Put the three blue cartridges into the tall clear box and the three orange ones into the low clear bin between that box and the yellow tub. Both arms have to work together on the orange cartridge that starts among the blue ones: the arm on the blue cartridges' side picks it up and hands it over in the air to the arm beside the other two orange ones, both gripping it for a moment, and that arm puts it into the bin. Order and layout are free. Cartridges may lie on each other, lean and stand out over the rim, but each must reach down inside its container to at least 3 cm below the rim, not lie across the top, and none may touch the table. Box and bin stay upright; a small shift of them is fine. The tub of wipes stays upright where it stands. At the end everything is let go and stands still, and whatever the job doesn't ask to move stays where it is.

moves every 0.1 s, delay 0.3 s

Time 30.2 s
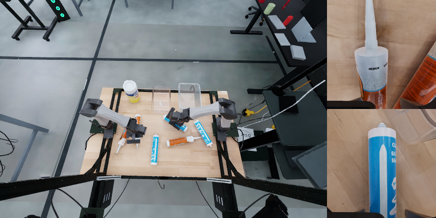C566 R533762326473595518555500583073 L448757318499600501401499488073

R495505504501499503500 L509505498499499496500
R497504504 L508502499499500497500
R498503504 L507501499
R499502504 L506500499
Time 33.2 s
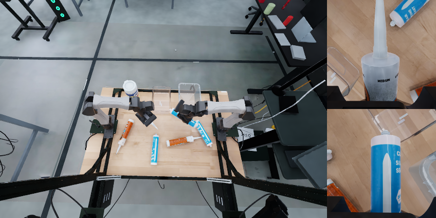C566 R548725333469591527564499577043 L471724345527596501451515414043

R535472578531551495490 L543473542482438481490
R531476582534551497490 L546476542481438480490
R526478578536546499490 L550481541480439477490
R521476573537541501490 L554482542480439475490
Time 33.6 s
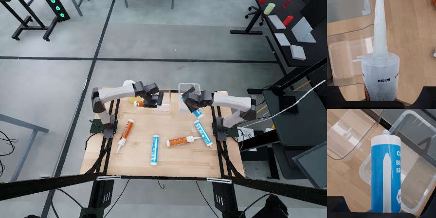C566 R559718356497584555590478538043 L482716363537592508512504401043

R514477557534532502490 L557487541480439473490
R510479544530524502490 L559490540480440471490
R506479527523515502490 L557495536481443471490
R503479517517509502490 L555498535482446471490
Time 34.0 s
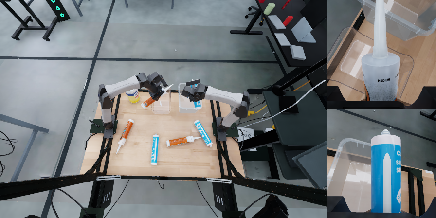C566 R565718375523567570595470497043 L491717374543589516560485421043

R501479511512505502490 L547497529486456474490
R500480509510503502490 L538499525490465478490
R500481508508502501490 L527494519495477484490
R499482508508502501490 L520489515499486487490
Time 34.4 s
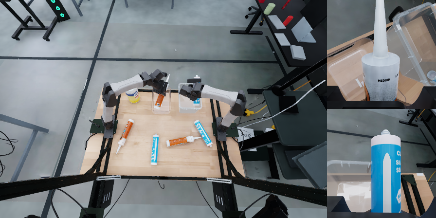C566 R567717380531558575594471483043 L504722383549583525586458469043

R500484507507501501490 L515485512501492490490
R501490505505500500490 L512484511502495491490
R501496501 L510486510503496492490
R501498500 L509486510503496493490
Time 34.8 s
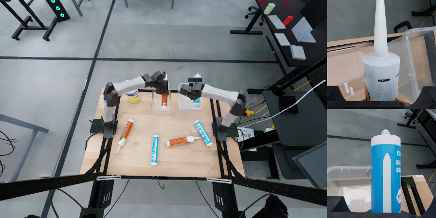C566 R567714382532554578594474480043 L507723384551582527586453483043

L508487509503497493490
L506489507503498495490
L503491504502499497490
L501494501
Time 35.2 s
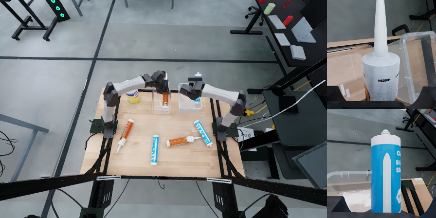C566 R567713383532552579594473479043 L509722386553580529585449485043

L500495499
L499495499
L499496499
L500496499
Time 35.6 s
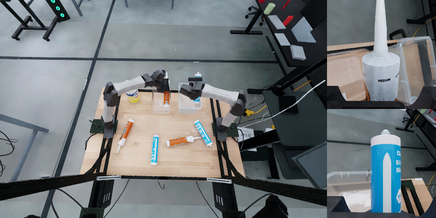C566 R567713383532552579594473479043 L509721387554578531584448485043

L500496499
L500496499
L499496499
L499496499
L500496499
L500496499
L499496499
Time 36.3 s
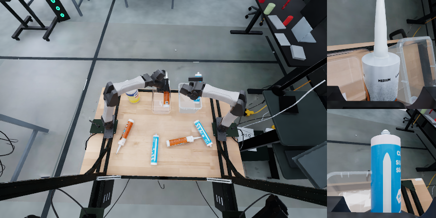C566 R567713383532552579594474479043 L509721387554578531584448485043

L499496499
L499496499
L500497499
hold
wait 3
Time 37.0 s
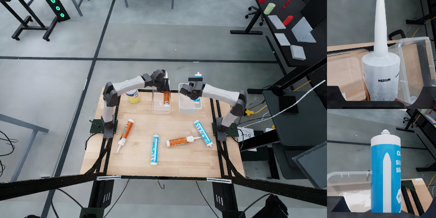C566 R567713383532552579594474479043 L509720387554578531584448485043

R499515499 L500510501
R499530499 L500521502
R498556499498501500490 L500541502
R495572500 L501560502
R491575502499501503490 L502563503
